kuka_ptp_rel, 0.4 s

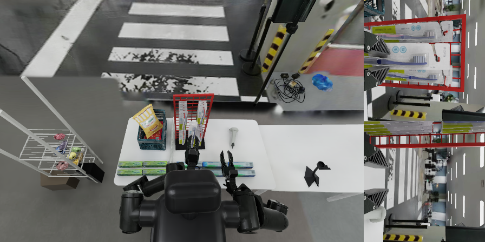R joints -3 -51 58 -87 -33 -46 -42, 447 -285 196, 100 3 -1, 3 -100 -1, 36. L joints -24 19 -60 -135 41 37 77, 444 -40 418, 99 -9 -14, -9 -100 0, 21. Camera -89 33 1429, 54 0 -84, 1 -100 1

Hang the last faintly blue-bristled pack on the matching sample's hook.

R: PTP_REL {A1 2.95, A2 -1.70, A3 -3.35, A4 0.86, A5 -2.18, A6 -2.37, A7 2.25}
R: GRIP(36.6)
L: PTP_REL {A1 -3.30, A2 -11.81, A3 1.38, A4 10.02, A5 -2.96, A6 3.40, A7 -2.76}
L: GRIP(13.5)
